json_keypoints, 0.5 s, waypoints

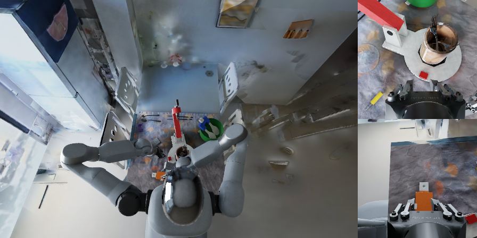R 220 125 110, 4 50 -87, 100 -8 0, 36. L 355 117 146, 20 -37 -91, -81 -58 6, 36. Camera -87 26 1425, 50 -1 -87, 3 -100 2
{"right": {"points": [214.9, 65.4, 213.8, 191.5, 127.4, 109.8, 247.5, 122.7, 109.6]}, "left": {"points": [331.8, 160.5, 255.0, 332.7, 100.3, 147.4, 378.1, 133.1, 144.1]}}

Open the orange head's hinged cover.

{"right": {"points": [215.0, 65.4, 213.8, 191.7, 127.4, 109.9, 247.7, 122.6, 109.7]}, "left": {"points": [291.3, 230.2, 206.7, 276.9, 162.3, 104.1, 335.2, 182.0, 101.4]}}
